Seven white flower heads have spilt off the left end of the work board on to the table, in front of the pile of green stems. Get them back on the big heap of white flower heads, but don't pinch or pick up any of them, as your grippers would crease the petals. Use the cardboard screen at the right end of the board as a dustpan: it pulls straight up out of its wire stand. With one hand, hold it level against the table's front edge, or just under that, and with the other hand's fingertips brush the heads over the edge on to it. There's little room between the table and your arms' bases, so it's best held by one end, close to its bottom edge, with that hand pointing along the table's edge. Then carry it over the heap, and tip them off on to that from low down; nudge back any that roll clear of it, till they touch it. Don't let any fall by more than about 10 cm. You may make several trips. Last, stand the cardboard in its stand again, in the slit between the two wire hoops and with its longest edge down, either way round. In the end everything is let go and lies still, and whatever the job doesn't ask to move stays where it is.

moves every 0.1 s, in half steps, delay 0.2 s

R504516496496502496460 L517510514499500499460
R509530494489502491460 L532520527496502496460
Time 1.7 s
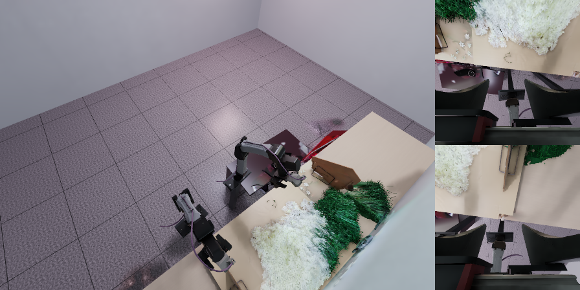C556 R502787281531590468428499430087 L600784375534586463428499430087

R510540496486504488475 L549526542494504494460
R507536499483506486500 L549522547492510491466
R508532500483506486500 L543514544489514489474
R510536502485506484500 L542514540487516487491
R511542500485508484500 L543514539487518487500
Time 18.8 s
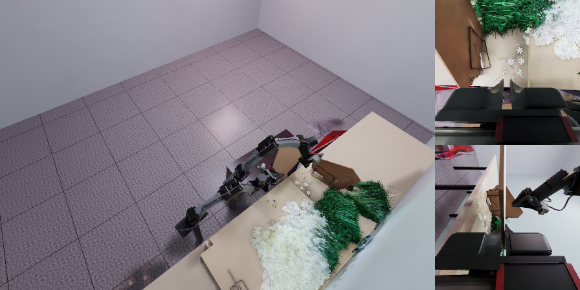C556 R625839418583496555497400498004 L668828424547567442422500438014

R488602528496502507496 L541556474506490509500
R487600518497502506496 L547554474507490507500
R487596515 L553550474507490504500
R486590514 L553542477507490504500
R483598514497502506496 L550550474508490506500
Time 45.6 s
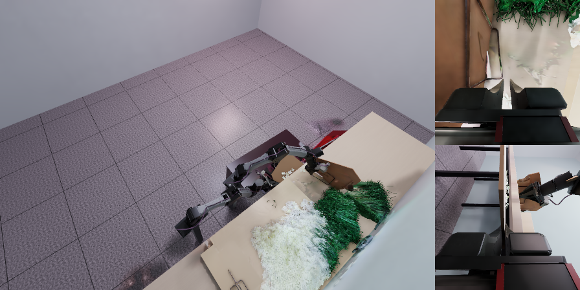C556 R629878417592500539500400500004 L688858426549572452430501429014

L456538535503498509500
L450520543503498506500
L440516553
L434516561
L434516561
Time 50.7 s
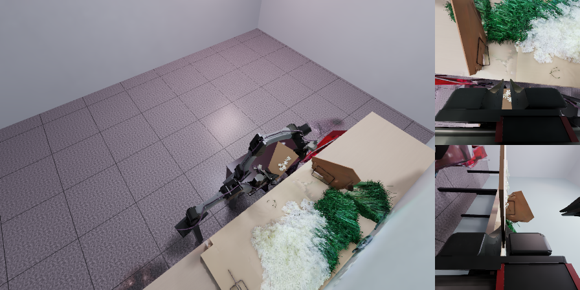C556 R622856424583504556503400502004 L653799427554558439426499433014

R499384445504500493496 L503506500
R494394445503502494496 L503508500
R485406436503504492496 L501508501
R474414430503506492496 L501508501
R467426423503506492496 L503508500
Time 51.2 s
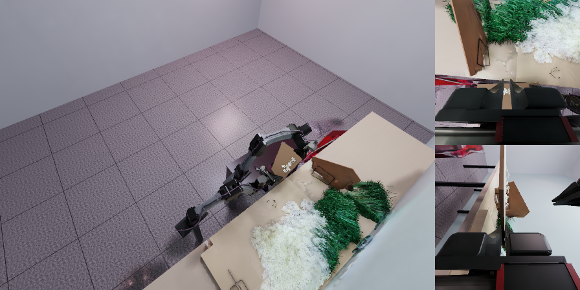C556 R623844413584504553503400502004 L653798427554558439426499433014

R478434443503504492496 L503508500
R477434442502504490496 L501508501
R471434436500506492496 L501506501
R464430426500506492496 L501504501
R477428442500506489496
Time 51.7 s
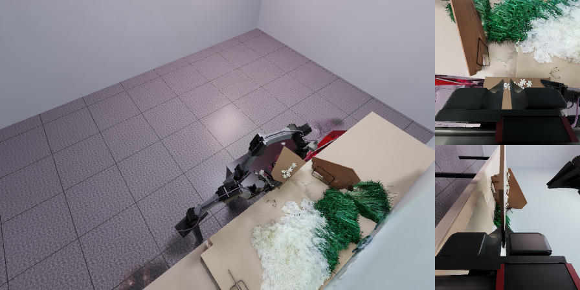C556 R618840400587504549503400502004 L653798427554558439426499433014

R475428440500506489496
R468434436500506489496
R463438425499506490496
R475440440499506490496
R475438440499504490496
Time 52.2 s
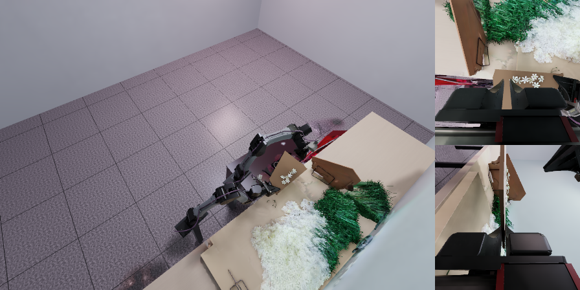C556 R612836387590503544502400502004 L653799427554558439426499433014

R470438437499504490496
R464438423499506490496
R475440440500504489496
R474444442500502492496
R471448439500502492496
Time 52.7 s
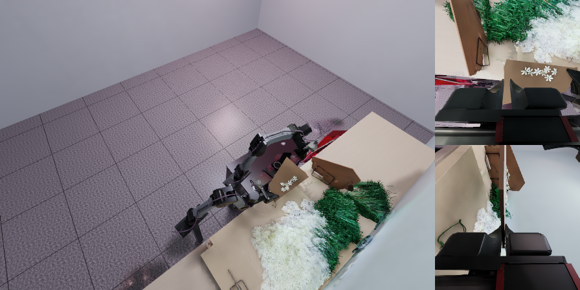C556 R607833374592503539502400502004 L653799427554558439426499433014

R466446425500502492496
R475446443499502490496
R474448444500500492496
R471448442499500493496
R469448427499500493496
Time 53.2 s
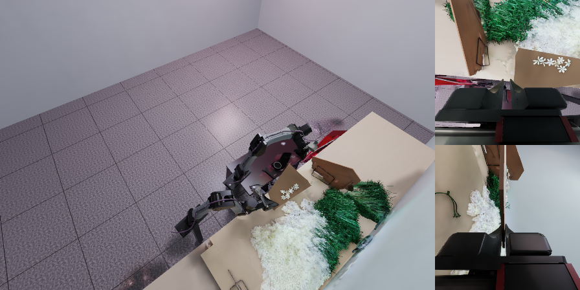C556 R603829359594501534501400502004 L653799427554558439426498433014

R475450443499500490496
R475454446499500493496
R473458443499498493496
R468452430499498493496
R474456444499498493496
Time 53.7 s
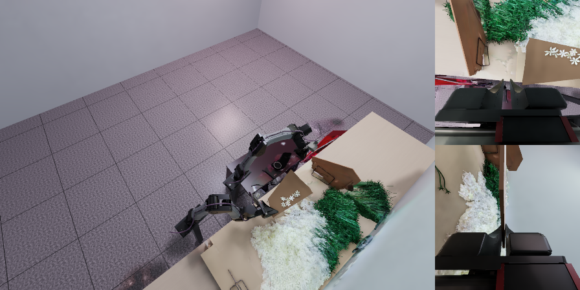C556 R599826345595500531500400502004 L653799427554558439426498433014

R475458449500498494496
R475462446
R473462432500498497496
R477466447
R484470452501498499496
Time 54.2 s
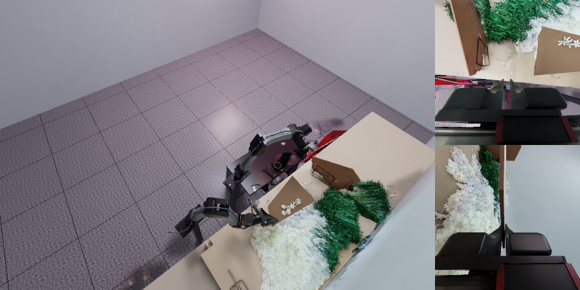C556 R596822331596499528499400502004 L653799427554558439426498433014

R489474446504498499496
R495472435506498500496
R507468424507500499496
R519468425509500497496
R522476437510498499496
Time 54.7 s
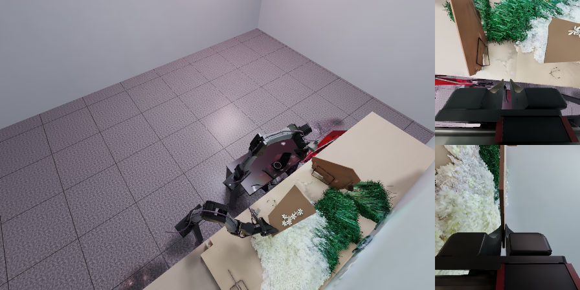C556 R594822316597501524501400500004 L653799427554558439426499433014

R525498437513500504496
R525508440513500507496
R525502442510500504496
R518496458508498503496
R516496468513498504496
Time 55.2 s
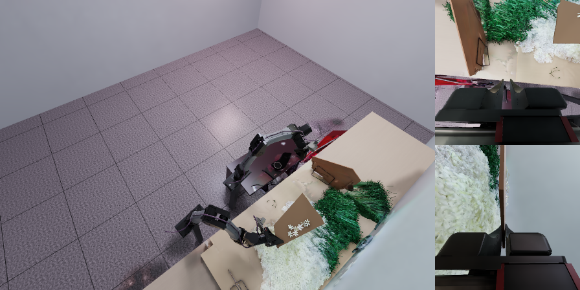C556 R599820301598501521502400495004 L653799427554558439426499433014

R516496473515496504496
R513496473517498506496
R509498475515498504496
R507496482513498504496
R506496489520498506496
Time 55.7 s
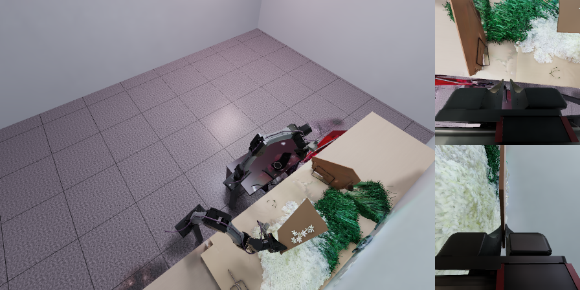C556 R602820294598503520505401488004 L653799427554558439426499433014

R504496493527496510496
R504492493534496512496
R503486492537498512496
R503478492538498510496
R502474493539498509496
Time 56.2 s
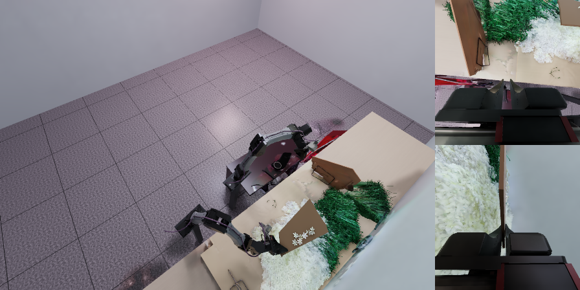C556 R603822292598507521513404474004 L653799427554558439426499433014

R502468493538498508496
R501466496538498508496
R501464496538498508496
R501460496538496508496
R501460496535496508496
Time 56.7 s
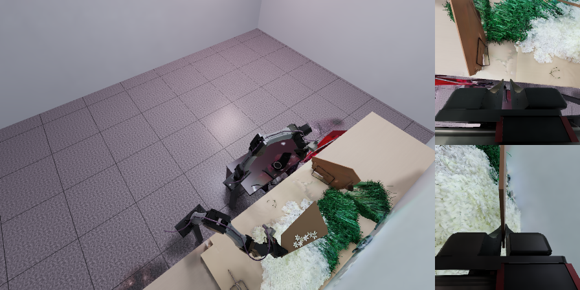C556 R604824290597512522522415452004 L653799427554558439426499433014

R500460497531496506496
R497464500521498502496
R497468503513496499496
R496470501507498499496
R497468500504498496496
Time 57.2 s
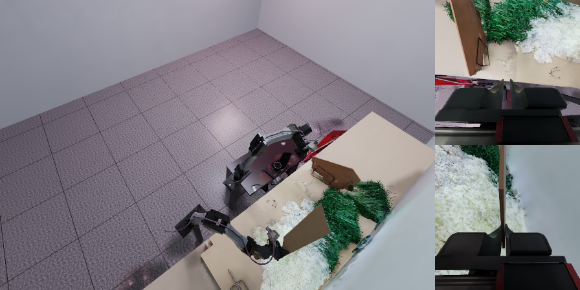C556 R605823289596514524527427437005 L653799427554558439426499433014

R497466500
R499466499
R499468499
R497470500
R499474501
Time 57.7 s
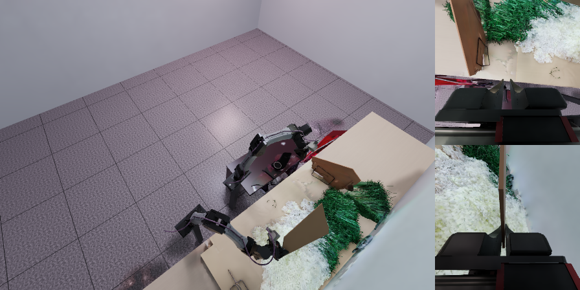C556 R605823289596514525527430434004 L653799427554558439426499433014

R499482501
R500492500
hold
hold
hold
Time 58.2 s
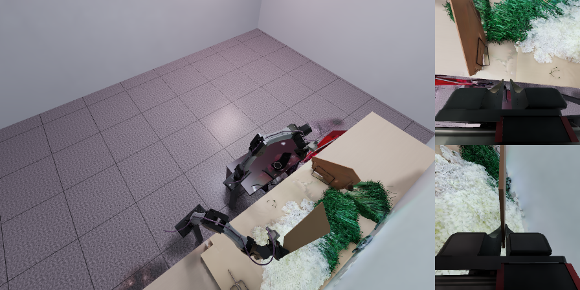C556 R605819290596512525526429435004 L653799427554558439426499433014

R499492499508500503496
R496482499517502506496
R477470500527506505496
R459456501534510503496
R435462502538514505496
R421482505541518505496
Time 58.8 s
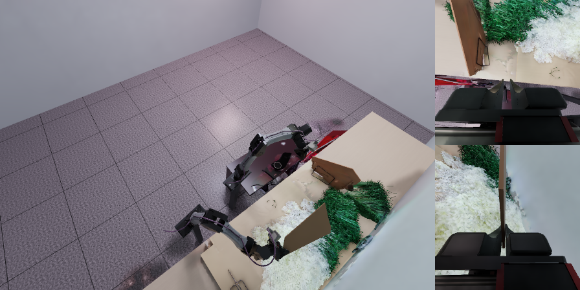C556 R603815289596512525526435429004 L653799427554558439426499433014

R432506505537516506496
R431518500538520508496
R422522497538526508496
R435522493532526508496
R432520488530532505496
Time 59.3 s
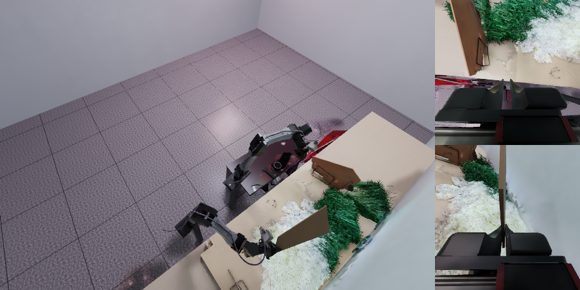C556 R589807291598506519519450415005 L653799427554558439426499433014

R425528483530538502496
R441536482525532503496
R439536478525536503496
R430540476528540503496
R441538479524534505496
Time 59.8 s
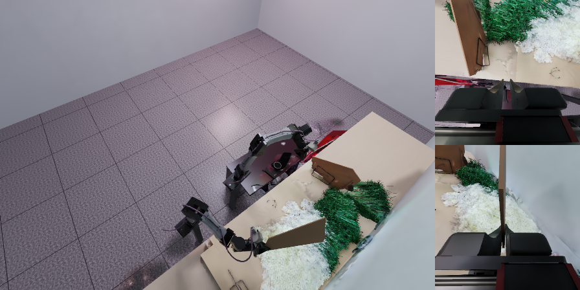C556 R576805290600502504504463407004 L653799427554558439426499433014

R438530476524538502496
R427534476525542500496
R410540473528548500496
R406536469528550500496
R410540459528552500496
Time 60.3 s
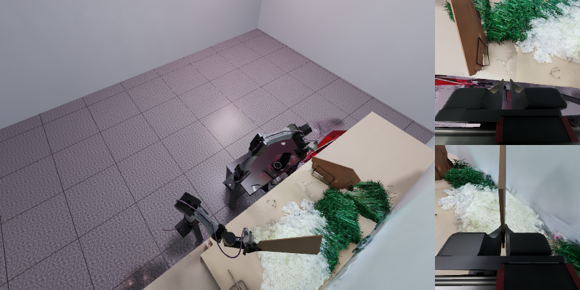C556 R563807289599502484485476404005 L653799427554558439426499433014

R412548452527554502496
R416560439525556503496
R418566432524558505496
R441558448518544505496
R444556445515542504496
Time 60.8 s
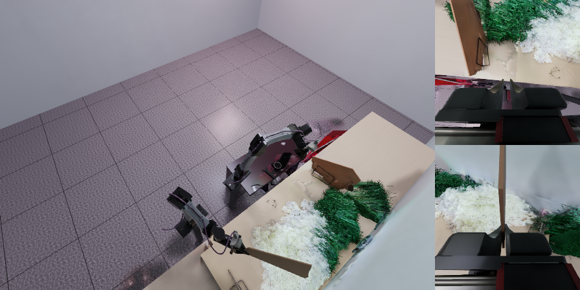C556 R546808282590502457457490410005 L653799427554558439426499433014

R439558440514544506496
R447554448511538506496
R444558445513540507496
R440564441514544506496
R446564450513538507496
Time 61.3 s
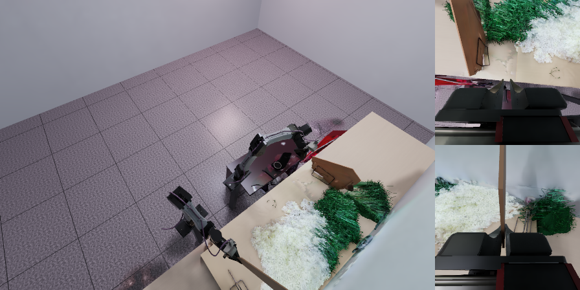C556 R537812273578503437437496422004 L653799427554558439426499433014

R450574457514536509496
R454576461513532507496
R454580464514530509496
R458576471513526510496
R466572483511518509496
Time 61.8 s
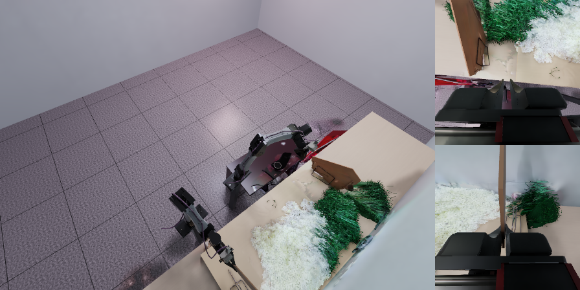C556 R530816264564505423423499436005 L653799427554558439426499433014

R473568490508514509496
R477572497510510510496
R480570500510508510496
R480566500510508510496
R480566500510508510496
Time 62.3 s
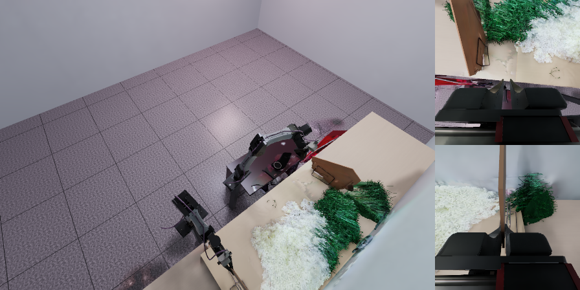C556 R527821260559505419419500441005 L653799427554558439426499433014

R480564500510508510496
R479562501510508510496
R480554503508506509496
R483548503507506510496
R483546503507506510496
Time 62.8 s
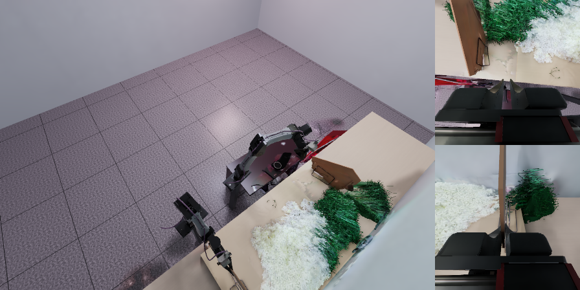C556 R527825260558506419419501442005 L653799427554558439426499433014

R484546504507506510496
R484546504507506510496
R486538503507506510496
R492520500503504506496
R496508501
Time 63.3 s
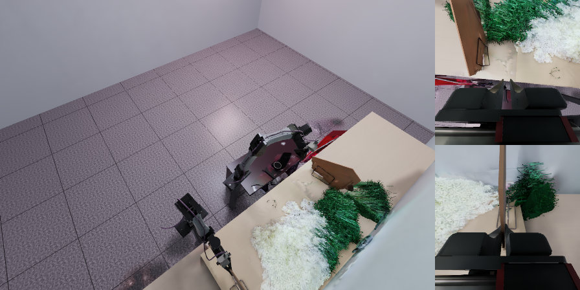C556 R525829260557509418418500443005 L653799427554558439426499433014

R499508501
hold
hold
hold
hold
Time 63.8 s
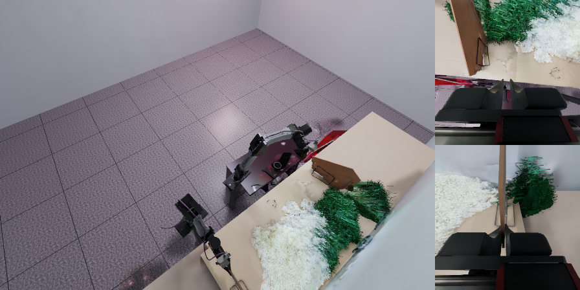C556 R524831260555511417417499445005 L653799427554558439426499433014

R501504501
R500512500
R499520501
R499526501
R500526503
R501524501
R499520501
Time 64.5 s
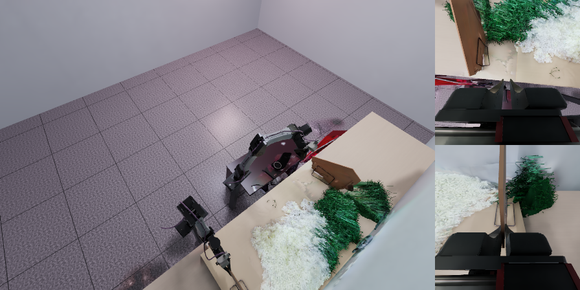C556 R524833260555510417417499445005 L653799427554558439426499433014

R499518501
R499516501
R501520501
R501520501
R500514503
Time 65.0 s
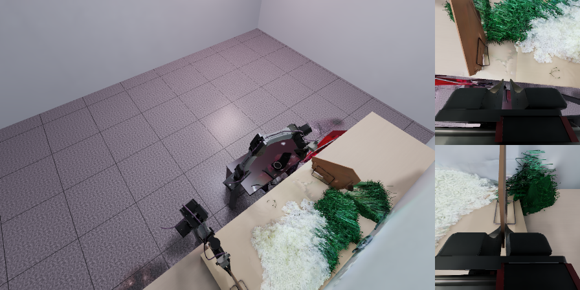C556 R524837260555510417417499445005 L653799427554558439426499433014

R500508503
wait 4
R499518501507500504496
R499536501513500507496
R500546503513500507496
R503544500508500503496
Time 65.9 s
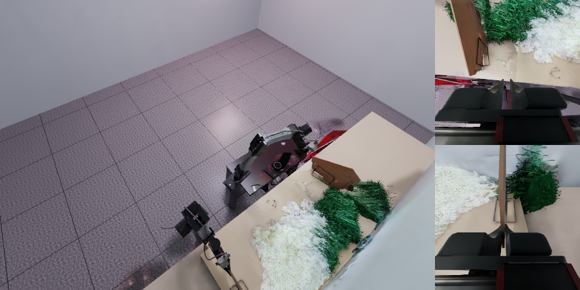C556 R524840260555513417417499445005 L653799427554558439426499433014

R503534500506500500496
R503526500
R503524503506498500496
R503526503
R503526503506498500496
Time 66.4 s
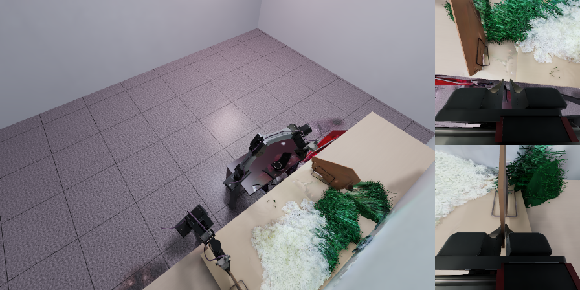C556 R524847260554517418417498445005 L653799427554558439426499433014

R503528506507498502496
R503528506507498502496
R501526504504498501496
R501520504
R501516504
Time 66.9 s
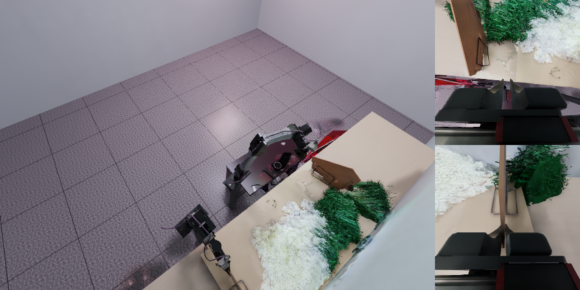C556 R524850260554518418417498445005 L653799427554558439426499433014

R503510503
R501510504
R503508503
R501508504
R503508503
R503508503
R501508501
R501504501
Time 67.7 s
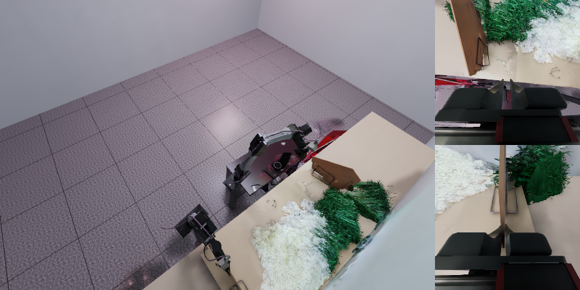C556 R524851260554518418417498445005 L653799427554558439426499433014

hold
hold
hold
R500500500501500499540
R500500500501500499540
R501496499500500497528
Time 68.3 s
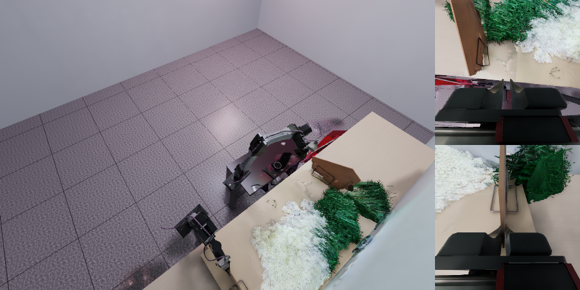C556 R524852261554519418417498445010 L653799427554558439426499433014

R503494500
R503494500
R501494499
R501494499
R493490515
